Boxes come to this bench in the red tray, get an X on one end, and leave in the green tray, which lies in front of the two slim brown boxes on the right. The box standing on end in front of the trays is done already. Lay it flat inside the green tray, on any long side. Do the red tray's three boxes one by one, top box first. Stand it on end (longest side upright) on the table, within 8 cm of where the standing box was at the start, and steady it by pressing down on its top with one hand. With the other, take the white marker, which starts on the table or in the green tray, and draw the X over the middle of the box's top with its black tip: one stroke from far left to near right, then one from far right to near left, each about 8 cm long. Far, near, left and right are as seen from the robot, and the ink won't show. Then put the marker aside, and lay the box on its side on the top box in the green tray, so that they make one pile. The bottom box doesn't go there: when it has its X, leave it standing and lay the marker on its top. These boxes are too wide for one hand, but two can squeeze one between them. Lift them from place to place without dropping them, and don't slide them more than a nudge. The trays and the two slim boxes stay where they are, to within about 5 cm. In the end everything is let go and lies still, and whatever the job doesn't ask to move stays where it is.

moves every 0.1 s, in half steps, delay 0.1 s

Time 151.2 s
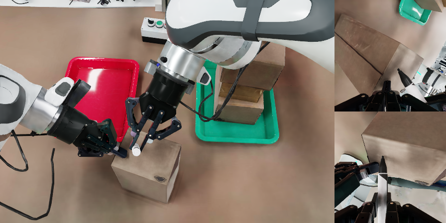C560 R483644309455562435589532468016e597556280 L475660311575563478567430527000e372543253

L496508501
L496508501
R503502497 L498508500
R505504495 L498508500
R515502484 L496508501
R523502476 L496508501
R532504470 L496508501
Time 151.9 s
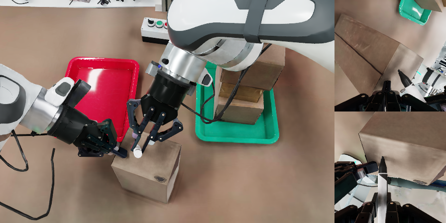C560 R486645307455562435589532468016e599555278 L476660311575563478567430527000e372543253

R530504470 L496508501
R529504468 L496508501
R529504468 L496508501
R529504468 L496508501
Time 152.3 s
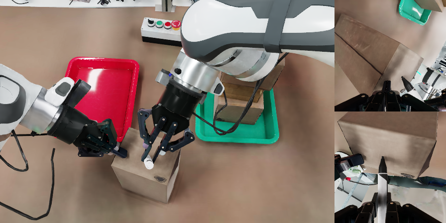C560 R491645302455562436589532468016e604551275 L476660311575563478567430527000e372543253

R529506468 L496508501
R525506474 L496508501
R523506476 L496508501
R515504484 L496508501
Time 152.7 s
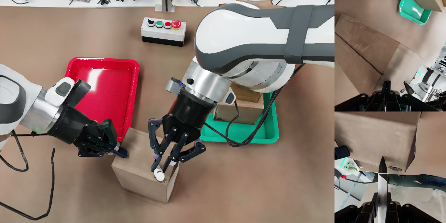C560 R496645296455562436589532468016e609549271 L476661311575563478567430526000e372543253

R511504487 L496508501
R504496493 L496508501
R503488495 L496508501
R501472506 L496508501
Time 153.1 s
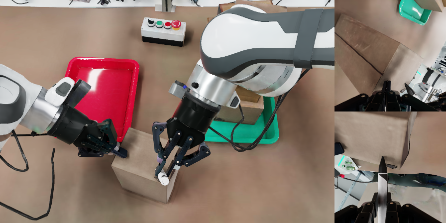C560 R498644295455562436589532468016e611548270 L476661311575563478567430526000e372543253

R500460516 L496508501
R500470543 L496508501
R499488564 L496508501
R497502558 L496508501
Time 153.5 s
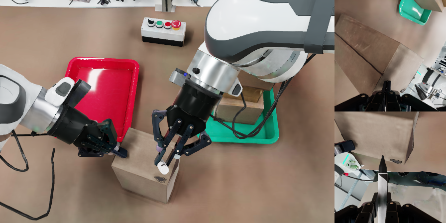C560 R498639302454562436589532468016e610548271 L476661311575563478567430526000e372543253

R497512540 L496508501
R498522527 L496508501
R500528518 L496508501
R498528511 L496508501
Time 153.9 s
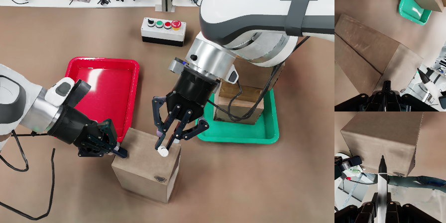C560 R498643309455562436589531468016e607551275 L476661311575563478567430526000e372543253

R498514499 L496508501
R498508499 L496508501
R493506496 L496508501
R489506490 L496508501
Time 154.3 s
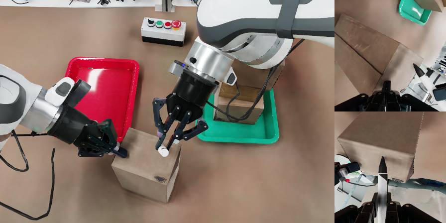C560 R497645309455562436589532468016e605551276 L476661311575563478567430526000e372543253

R478506478 L496508501
R472506470 L496508501
R469508464 L496508501
R469508464 L496508501
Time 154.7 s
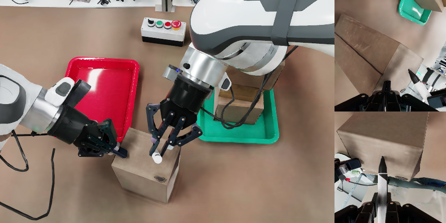C560 R493645305455562436589532468016e604551276 L476661311575563478567430526000e372543253

R469508464 L496508501
R467506465 L496508501
R467506467 L496508501
R468506469 L496508501
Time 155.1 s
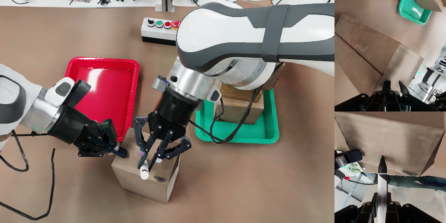C560 R487646297455562436589532468016e603552274 L476661311575563478567430526000e372543253

R471506472 L496508501
R476506475 L496508501
R484504483 L496508501
R489504490 L496508501
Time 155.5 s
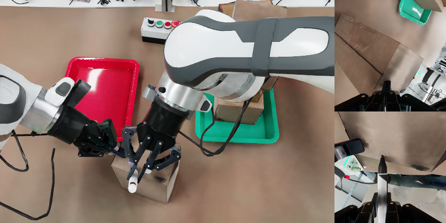C560 R482646292455562436589532468016e601552273 L476661311575563478567430526000e372543253

R495494495 L496508501
R496486499 L496508501
R506458499 L496508501
R516434500 L496508501
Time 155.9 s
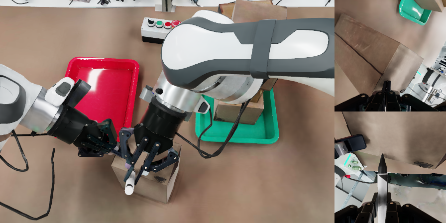C560 R481643292455562436589532468016e602551272 L476661311575563478567430527000e372543253

R516450500 L496508501
R508486500 L496508501
R500512498 L496508501
R496504501 L496508501
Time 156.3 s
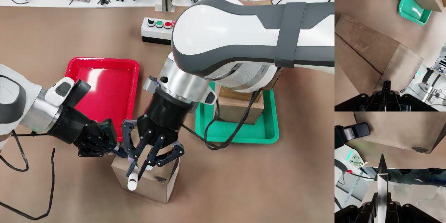C560 R484638292455562436589531468016e605550271 L476661311575563478567430527000e372543253

R498492500 L496508501
L496508501
L496508501
L496508501
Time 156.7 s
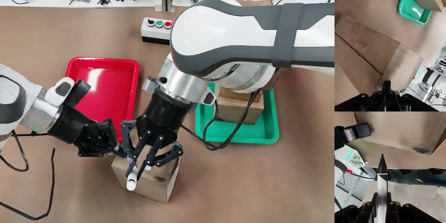C560 R484637292455562436589532468016e605550271 L476661311575563478567430527000e372543252

L496508501
L496508501
R510500498506492501490 L496490501
R522502497514486499490 L496472501
R529502499521482495490 L480448503502500500514
R529504501526482496490 L464434504500500500513
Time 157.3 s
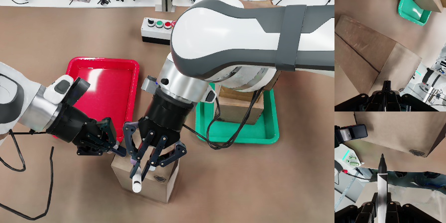C560 R487637291461568438592534479016e606549270 L475656312574563479567430526003e369543249

R521506503520486497490 L460452503498500500510
R516508506520486497490 L452468505500500500522
R517512510522482497490 L445478509500500500521
R511508510519486495490 L448480506500500500521
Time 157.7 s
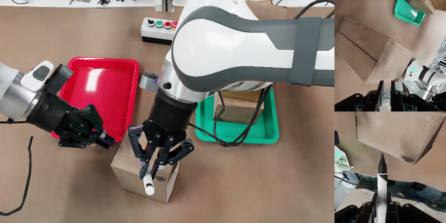C560 R491638292468576443594534493016e608548268 L467649313575563479567430526018e362544243

R503510514519488495490 L448474506498502500534
R501514522524484496490 L446478507499502502524
R498512519520486497490 L448478508500500500521
R489516523520488497490 L448476504500500500535
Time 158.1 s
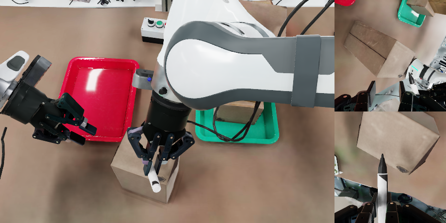C560 R492640295476585453594532510016e607549268 L454644316575563479566430526050e357546236

R486522534524486496490 L446480505500500502526
R484518527519488495490 L448480508500500500518
R487516524520486497490 L460480503500500500520
R491516531526482498490 L466488502499502502512
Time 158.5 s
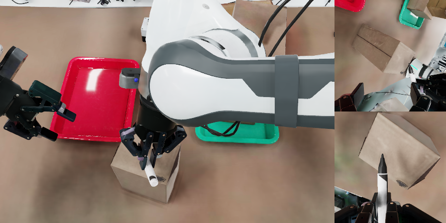C560 R490644301482592464593528524016e603550268 L446640317575563479566430526077e354547231

R490516529532478496490 L474488504498500500510e505504486
R489516521532478495490 L488492501
R497512523530478495490 L503500495
R499512521530478497490
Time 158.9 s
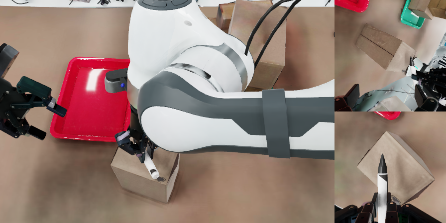C560 R489647306489598483588517544016e602550267 L442639318575563478567430527088e355548229

R501510514530478497490
R502510510531478499490
R505516511528478497490
R504526516528480497490
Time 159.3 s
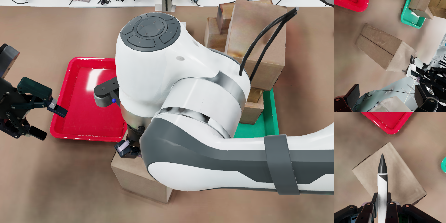C560 R489649308492600502579505561016e602550265 L442639318575563478567430527088e355548229

R501536512516488498490
R499532504506496501490
R499526506
R497520505
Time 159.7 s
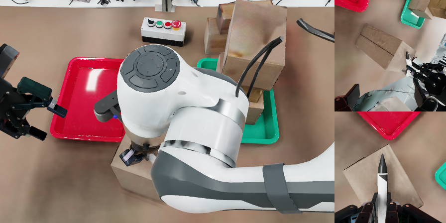C560 R490655310493599509576500565016e601550265 L442639318575563478567430527088e354548229

R496518501
R498514500
R499512502
R499512502
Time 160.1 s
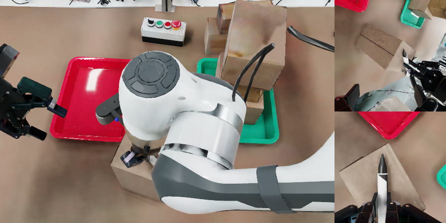C560 R490658310493599509576500565016e600551265 L442639318575563478567430527088e354548229

R497516503
R497516503
R499510502
R500508502
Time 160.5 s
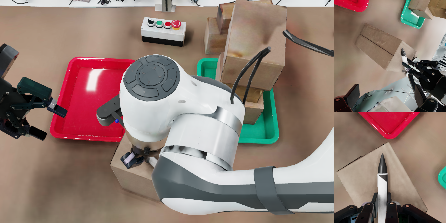C560 R490660310493599509576500565016e600551265 L442639318575563478567430527088e354548229

R499508502
R499508502
R499508502
R499506502
R499506502
R499506502
R499506502502500501525
R499506502502500501525
R500502500502500500525
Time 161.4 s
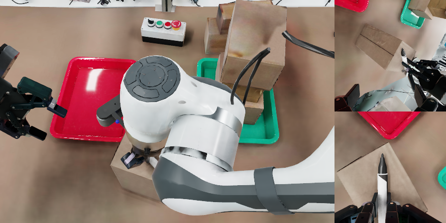C560 R490661310492599510576500565025e600551265 L442639318575563478567430527088e354548229

R500492500500500500516
R501478498500500500507
R501466496
R511440493
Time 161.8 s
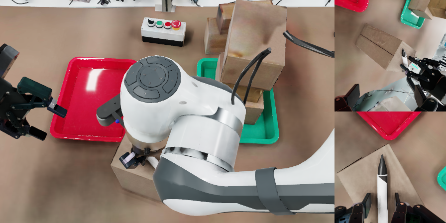C560 R490657310492599510576499565041e602550265 L442639318575563478567430527088e354548229

R517422492
R531418493500500500521
R542424494500500500521
R547434499500500500536
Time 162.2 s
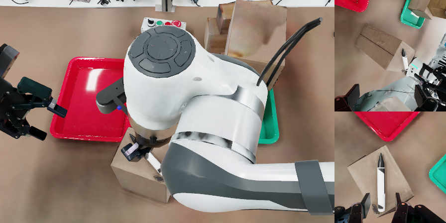C560 R495642309492599510576499565053e610547262 L442639318575563478567430527088e354548229

R547438499498498500527
R537452499498498500527
R526466498500500500518
R512486499500500500509
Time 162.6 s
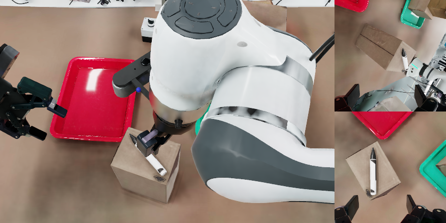C560 R503631309492599510576500565088e618545259 L442639318575563478567430527088e354548229

R504496499
hold
hold
hold
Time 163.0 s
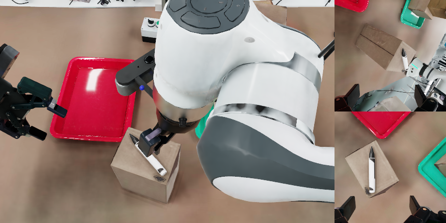C560 R503631309492599510576499565088e619544259 L442639318575563478567430527088e354548229

hold
hold
hold
hold
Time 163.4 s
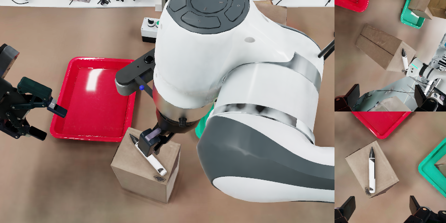C560 R503631309492599510576500565088e619544259 L442639318575563478567430527088e354548229

hold
hold
hold
hold
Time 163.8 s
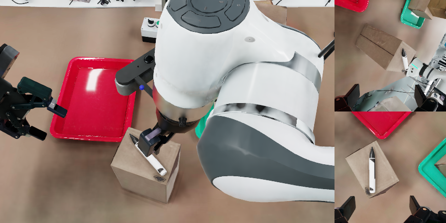C560 R503631309492599510576500565088e619544259 L442639318575563478567430527088e354548229

hold
hold
hold
hold
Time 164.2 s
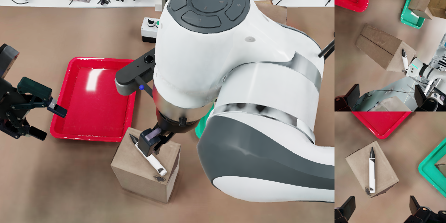C560 R503631309492599510576500565088e619544259 L442639318575563478567430527088e354548229

done
